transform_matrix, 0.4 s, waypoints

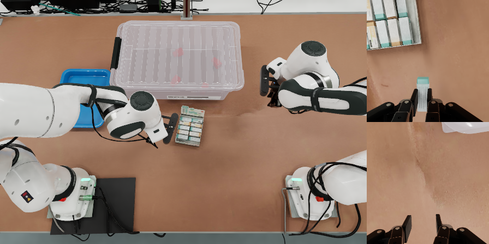R 347 -359 152, 0 0 -100, 99 -13 0, 42. L 208 150 101, 1 0 -100, -95 30 -1, 18. Camera -82 21 1040, 35 1 -94, 0 -100 -1
right matrix: 0.131 0.991 -0.001 0.347 0.991 -0.131 0.005 -0.359 0.004 -0.001 -1.000 0.152; gripper: 0.042
left matrix: -0.298 -0.954 0.007 0.208 -0.954 0.298 -0.003 0.150 0.001 -0.008 -1.000 0.101; gripper: 0.018

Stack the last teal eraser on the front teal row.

right matrix: 0.132 0.991 -0.001 0.347 0.991 -0.132 0.004 -0.359 0.004 -0.002 -1.000 0.152
left matrix: -0.188 -0.981 0.041 0.202 -0.982 0.188 0.011 0.003 -0.019 -0.038 -0.999 0.085; gripper: 0.000
